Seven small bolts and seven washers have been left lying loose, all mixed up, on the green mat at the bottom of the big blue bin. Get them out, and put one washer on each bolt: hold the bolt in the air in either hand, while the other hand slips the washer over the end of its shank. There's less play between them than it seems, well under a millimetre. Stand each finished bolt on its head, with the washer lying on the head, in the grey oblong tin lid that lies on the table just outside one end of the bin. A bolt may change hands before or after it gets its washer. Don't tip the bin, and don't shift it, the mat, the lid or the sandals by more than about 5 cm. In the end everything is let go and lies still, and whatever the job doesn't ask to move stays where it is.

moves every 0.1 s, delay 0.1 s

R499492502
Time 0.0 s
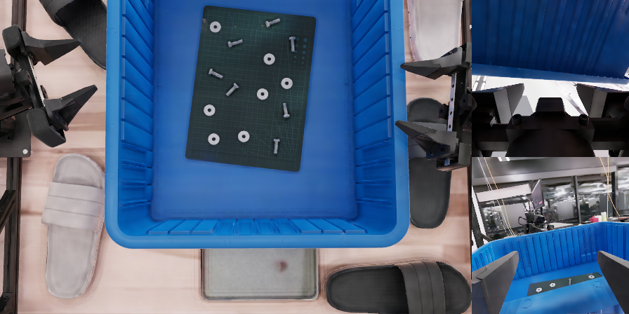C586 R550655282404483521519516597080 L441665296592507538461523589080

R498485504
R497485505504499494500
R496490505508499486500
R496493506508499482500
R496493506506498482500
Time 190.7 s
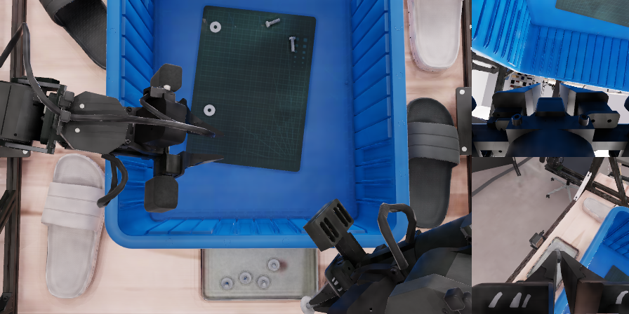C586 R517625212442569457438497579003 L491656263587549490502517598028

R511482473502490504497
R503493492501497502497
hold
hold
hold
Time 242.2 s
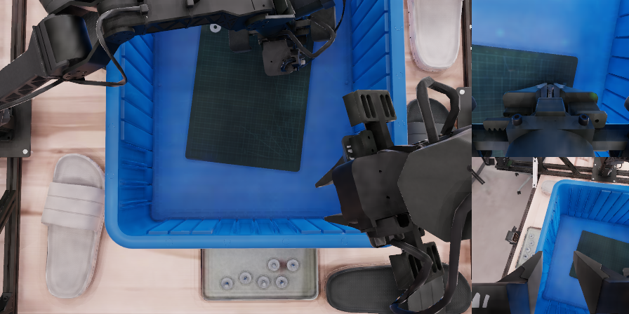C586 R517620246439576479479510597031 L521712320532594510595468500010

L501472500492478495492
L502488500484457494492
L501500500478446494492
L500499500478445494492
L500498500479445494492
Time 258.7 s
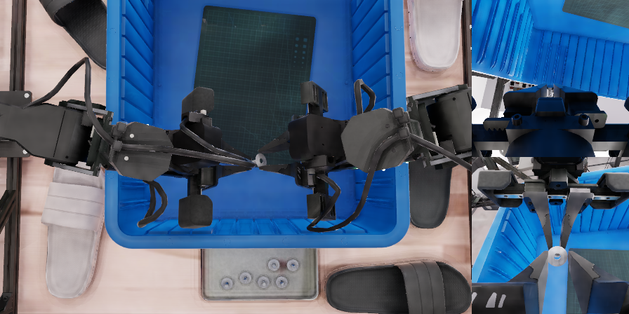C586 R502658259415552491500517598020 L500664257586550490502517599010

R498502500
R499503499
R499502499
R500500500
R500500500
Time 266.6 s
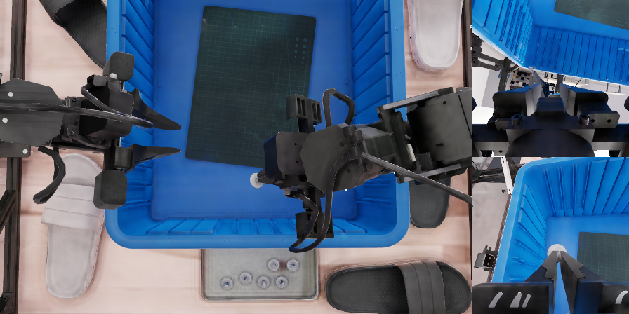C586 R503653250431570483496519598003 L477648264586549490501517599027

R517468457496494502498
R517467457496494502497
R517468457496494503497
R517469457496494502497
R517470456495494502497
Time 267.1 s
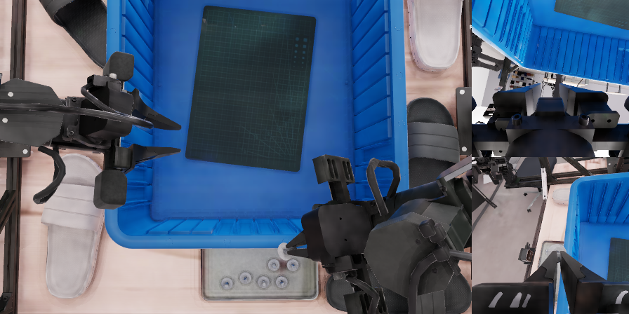C586 R511635226430565471483525595003 L477648264586549490501517599027

R517469457495494502498
R518470456495494501498
R518469456495494501497
R517470455495494501498
R517470455495494501498
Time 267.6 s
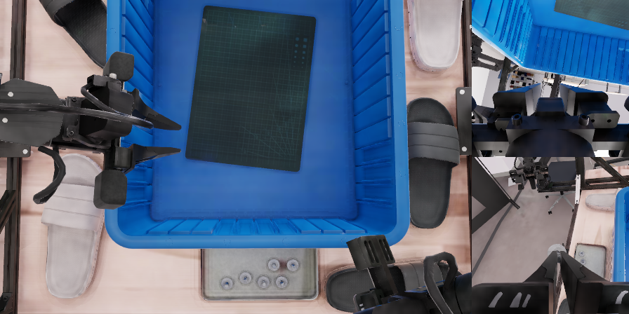C586 R520620203432560458473532591003 L477648264586549490501517599027

R511483474497496500498
R504494492
R499501501
hold
hold
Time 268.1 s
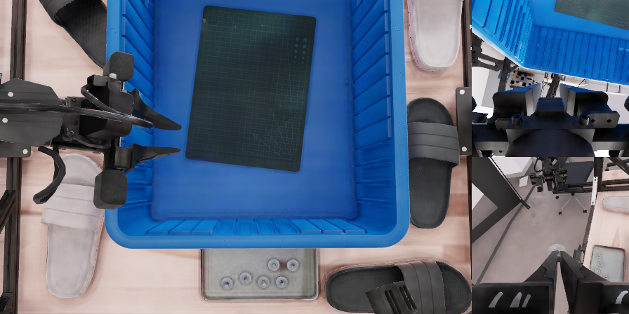C586 R522616197433559455470535589003 L477648264586549490501517599027

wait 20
R493520495503501496498
R481572484510503485497
R473636479518506473498
R482601487514505480497
R491617499516507477497
R502641512519509471497
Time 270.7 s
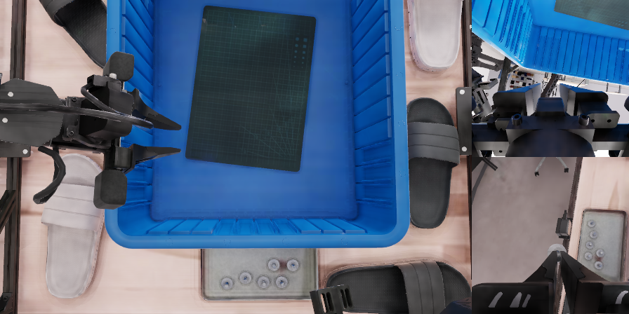C586 R516659192452584473485522596003 L477648264586549490501517599027

R505612512515507477497
R512588516513506482497
R511558514509505489498
R509543512507504491497
R501509503
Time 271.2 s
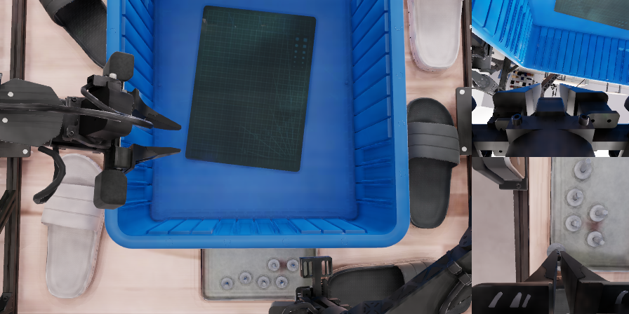C586 R522707201482598501501499600003 L477648264586549490501517599027

R498496498
hold
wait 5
R500501505
R501502510
R501504511
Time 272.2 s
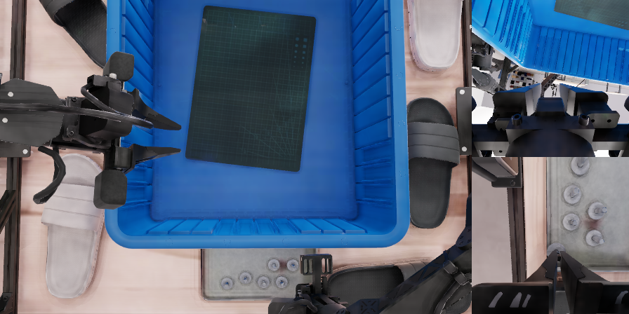C586 R522706201482598500501500600003 L477648264586549490501517599027

R500505508
R500507506
R500507505
R501509503
R500509502
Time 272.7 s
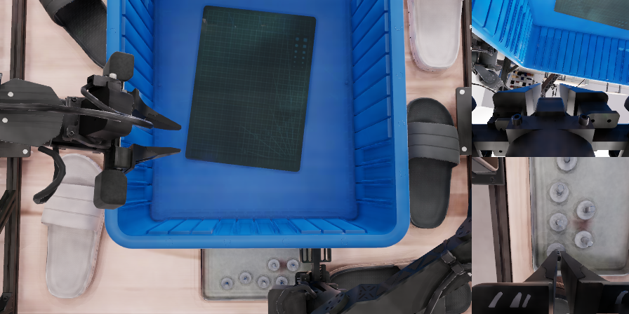C586 R522710205482598500501500600003 L477648264586549490501517599027

R500507501
R500507501
R501504501500499500514
R500502501500499500511
R500500501500500500508
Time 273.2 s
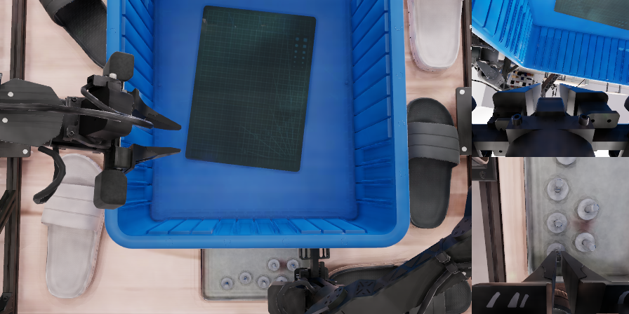C586 R522712206481598500501500600008 L477648264586549490501517599027

hold
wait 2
R503490500
R505480499
R502482494
R498490489
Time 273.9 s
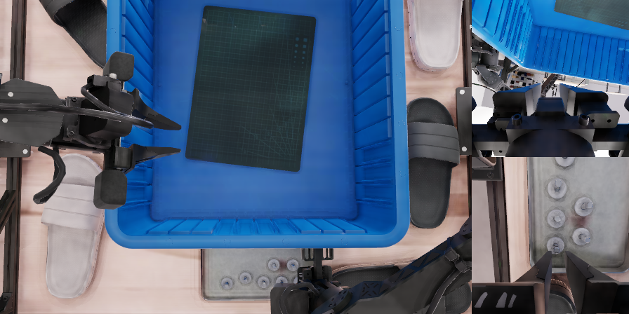C586 R523708205482598500500500600013 L477648264586549490501517599028

R496494487
R497495488
R499480493502493500519
R500465498504485501519
R502457499504481502512
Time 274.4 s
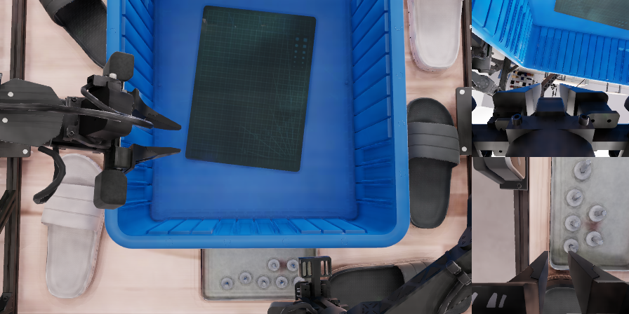C586 R521699200482598500491498600029 L477648264586549490501517599028

R503459500503481503500
R507459498500484507500
R510457498497487511500
R520456496495490513500
R527455494493492513500
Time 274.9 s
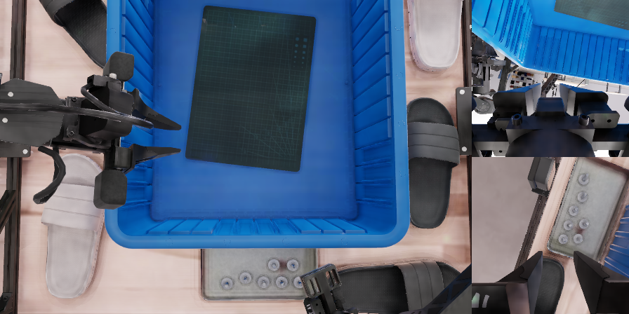C586 R525678199470595492466497594031 L477648264586549490501517599028

R535460492492493513500
R540464492492494513500
R525480495495497507500
R508493499
R499501501
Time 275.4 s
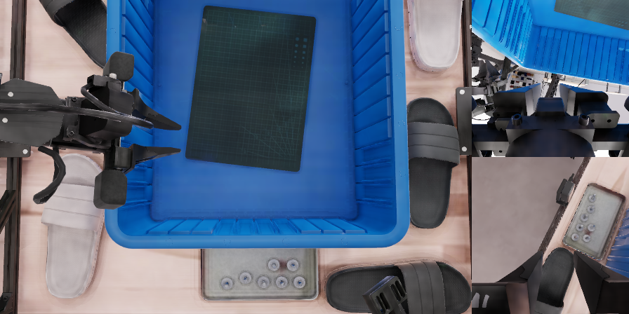C586 R538663195456588479459501591031 L477648264586549490501517599028

hold
hold
hold
hold
hold
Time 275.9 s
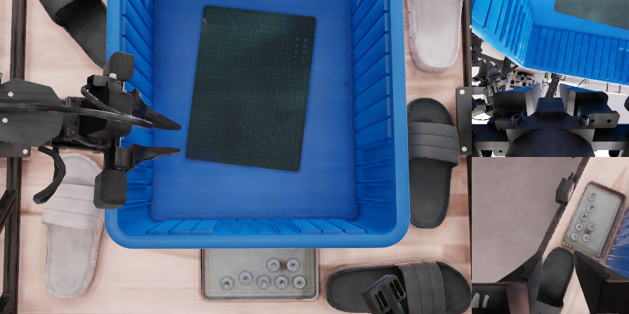C586 R538664195457588479458501591031 L477648264586549490501517599028

hold
hold
hold
hold
hold
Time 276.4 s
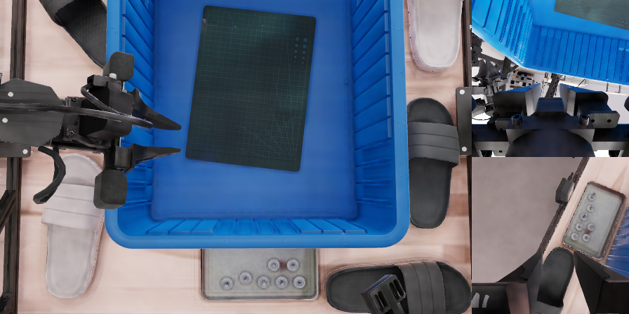C586 R538664195457588479458501591031 L477648264586549490501517599028

hold
hold
hold
hold
hold
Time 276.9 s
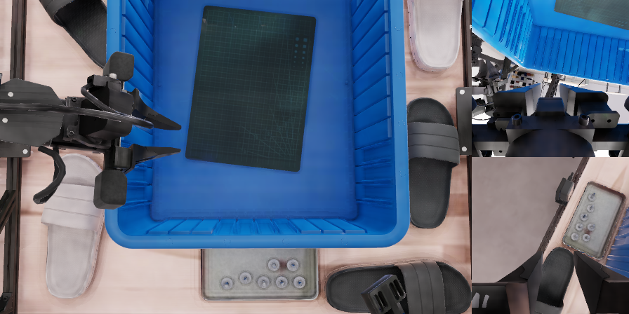C586 R538664195457588479458501591031 L477648264586549490501517599028

done
